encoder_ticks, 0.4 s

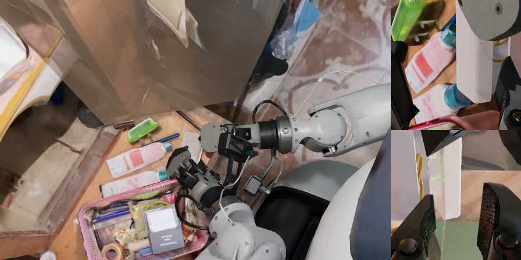R joints -98 -56 48 -97 -167 26 12, 339 -60 50, 83 55 -2, 1 1 100, 31. L joints 14 -64 31 -116 79 38 -59, 345 -7 61, 70 -37 -61, -70 -17 -69, 59. Camera 280 82 1078, 8 -15 -99, -88 -48 0
935,1407,2595,939,145,2340,2179,31,2209,1314,2404,724,2945,2475,1381,59

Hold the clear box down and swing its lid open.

934,1408,2594,943,146,2333,2179,33,2192,1337,2380,710,2909,2446,1400,60
